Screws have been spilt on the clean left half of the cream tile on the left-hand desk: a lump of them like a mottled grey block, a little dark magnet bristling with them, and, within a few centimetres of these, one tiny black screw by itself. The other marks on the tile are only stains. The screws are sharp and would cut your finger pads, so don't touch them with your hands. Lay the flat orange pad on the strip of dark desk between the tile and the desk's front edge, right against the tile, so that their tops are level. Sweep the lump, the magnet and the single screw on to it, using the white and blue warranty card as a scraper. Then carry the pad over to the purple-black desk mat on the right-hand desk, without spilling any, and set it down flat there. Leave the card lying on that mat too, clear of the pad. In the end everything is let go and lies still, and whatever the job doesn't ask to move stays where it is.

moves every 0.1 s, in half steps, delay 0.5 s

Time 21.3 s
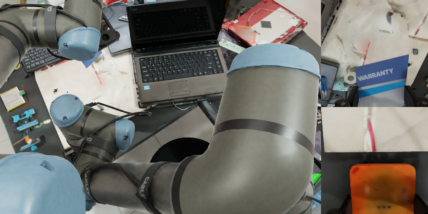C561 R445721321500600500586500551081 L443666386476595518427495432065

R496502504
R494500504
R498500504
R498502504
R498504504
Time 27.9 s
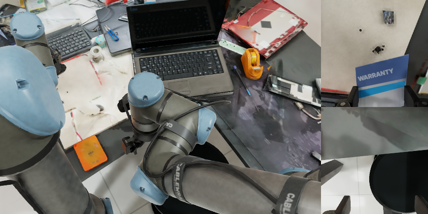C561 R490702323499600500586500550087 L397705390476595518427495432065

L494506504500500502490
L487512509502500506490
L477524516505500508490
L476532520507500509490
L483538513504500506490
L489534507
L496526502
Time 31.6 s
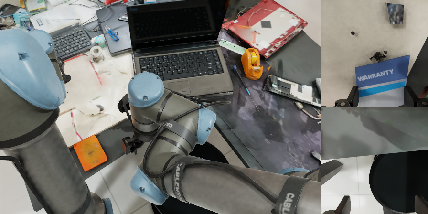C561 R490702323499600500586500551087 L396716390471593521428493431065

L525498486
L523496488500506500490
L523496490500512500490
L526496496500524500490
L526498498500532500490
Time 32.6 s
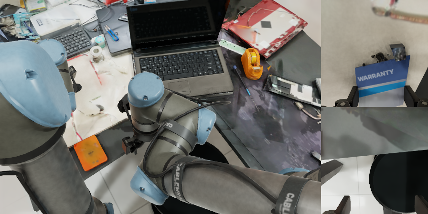C561 R490702323500600500586500551087 L408716384474593524419493441065

L517498485500516502490
L516498477
L518498472
L521496468
L521496466
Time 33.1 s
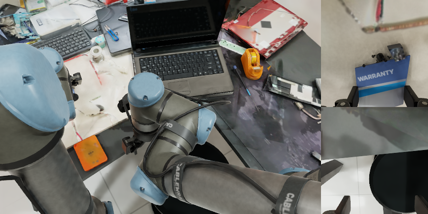C561 R490702323500600500586500551087 L413717382482593531406493466065

L523496464
L523498464
L523498464
L521498464
L521496462
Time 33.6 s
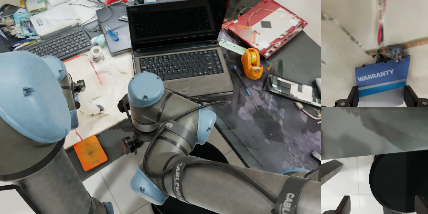C561 R490702323500600500586500551087 L417717375482593531405492469065

L521496464
L523496464
L523498464
L521498464
L519498466
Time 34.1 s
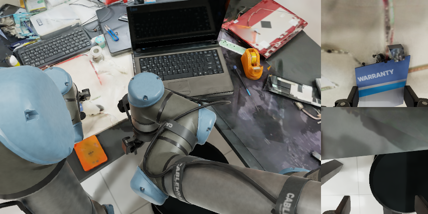C561 R490702323500600500586500551087 L422717367482593531405492469065

L518498470
L518498472
L512498481
L507496489
L502496498
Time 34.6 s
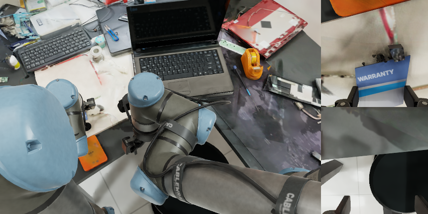C561 R490702323500600500586500551087 L427717358482593531405492469065

hold
hold
hold
L500502500
L500504500
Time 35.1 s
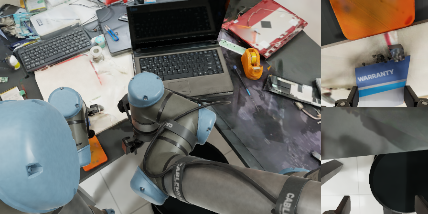C561 R490702323500600500586500551087 L430716354482593531405492469065

L502504498
L504500496
L509500487500504500490
L510500481500506500490
L512500477500508500490
L512500477
L512498475
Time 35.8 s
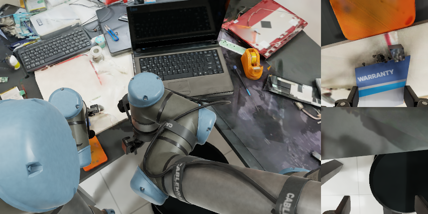C561 R490702323500600500586500551087 L430717354482593532405492469065

L514498473
L512498473500496500490
L512500473500494500490
L512500475500494500490
L514500475500496500490
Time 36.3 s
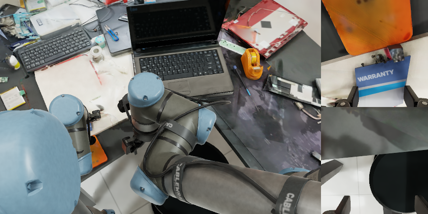C561 R490702323500600500586500551087 L432717349483593532404492472065

L514500475
L514500475
L512500479
L511498483
L503498494
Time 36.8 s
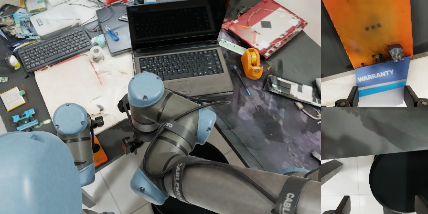C561 R490702323500600500586500551087 L435717343482593531405492469065

L498498502
L495498508
L495498508
L497498506
L498500504
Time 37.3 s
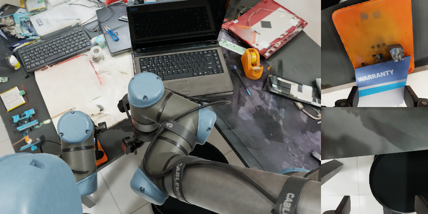C561 R490702323500600500586500551087 L438717338482593531405492469065

hold
hold
hold
hold
L498496504
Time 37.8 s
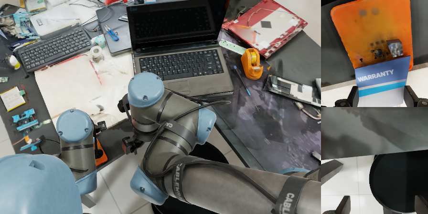C561 R490702323500600500586500551087 L437716339482593531405492469065

L497492506
L493474513
L489458517
L495436533500496498490
L500426542500492498490
L518414565500482498490
L529410578498476498490
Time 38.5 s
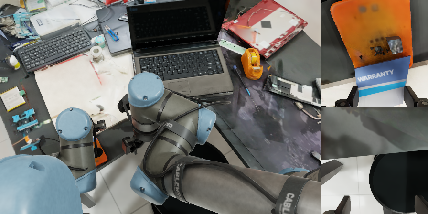C561 R490702323500600500586500551087 L436715340482593531405492469065

L542406591498472496490
L542406593496472496490
L544404595496470496490
L544404595496470498490
R492502499 L544408591498470498490
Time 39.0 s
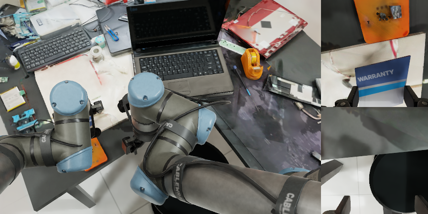C561 R490702323500600500586500551087 L438698352481594529409493460065

R484502499 L541412587498472498490
R454506500 L532434566498480496490
R432510500 L522454544498486498490
R400516498 L509482517498494500490
R385518498 L505492508
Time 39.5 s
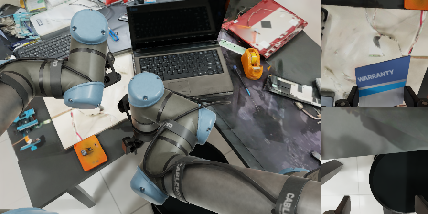C561 R490702323500600500586500551087 L448676374477595521420494440065

R373520499
R377522498
R387526497
R395528497
R417528497
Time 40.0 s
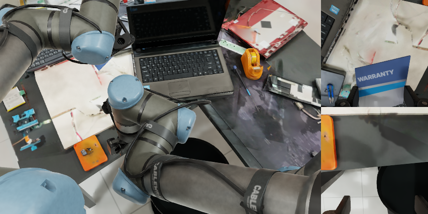C561 R474705323500600500586500550087 L452666383476595518427494432065

R432526498
R458520500
R468514499
R486506499
R492502499
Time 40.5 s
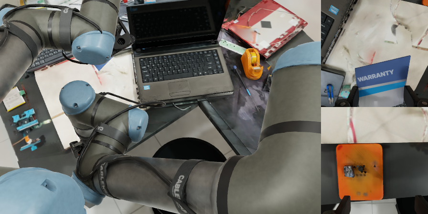C561 R449711323500600500586500550087 L452666383476595518427494432065

hold
hold
R498508498
R498516498
R498532498
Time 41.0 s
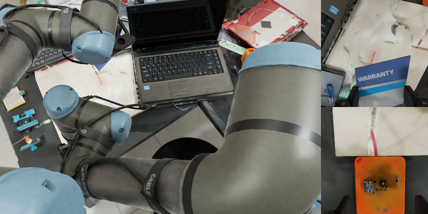C561 R443714323500600500586500550087 L452666383476595517427494432065

R500542498
R502542496
R502536496
R502524498
R502518500
R502508500
